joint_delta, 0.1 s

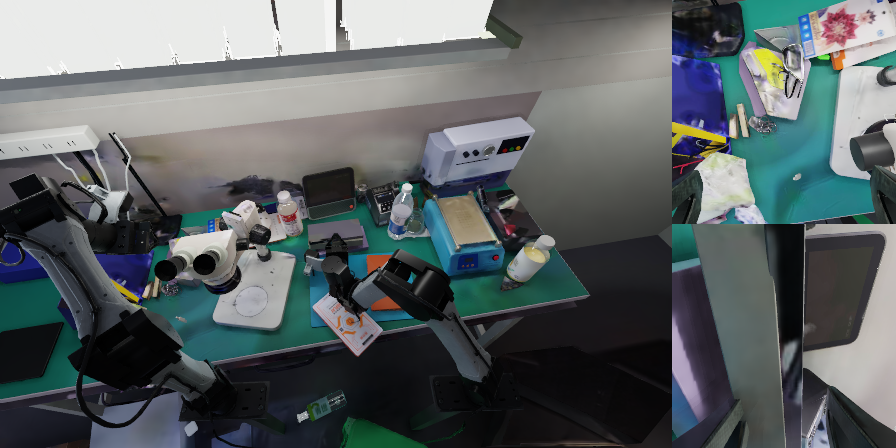R joints 51 135 66 56 49 -80, 429 24 62, 99 3 -15, 15 0 99, 47. L joints 41 89 110 -87 18 37, 273 482 315, 49 2 -87, 1 -100 -2, 98. Camera -129 21 862, 62 0 -78, -3 -100 -2

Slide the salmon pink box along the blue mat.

R516498469503520506501 L500500500500500500501
